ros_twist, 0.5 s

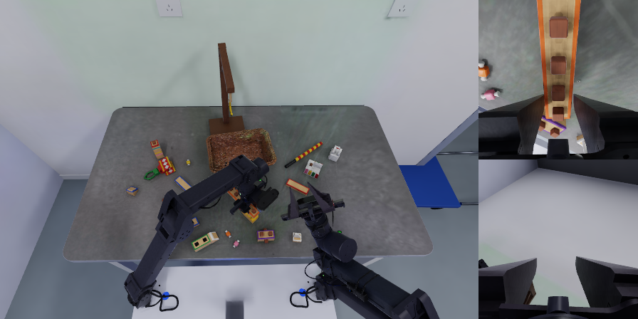R 202 -181 374, 53 44 72, 4 -87 50, 46. L 275 -68 72, -18 -17 -97, 67 -75 0, 31. Camera -92 -8 955, 56 -2 -83, -3 -100 1

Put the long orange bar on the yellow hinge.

right_twist: {linear: {x: 0.000, y: 0.000, z: 0.000}, angular: {x: 0.00, y: 0.00, z: 0.00}}
right_gripper: {position: 0.046}
left_twist: {linear: {x: -0.001, y: 0.001, z: 0.000}, angular: {x: 0.00, y: 0.00, z: 0.00}}
left_gripper: {position: 0.000}
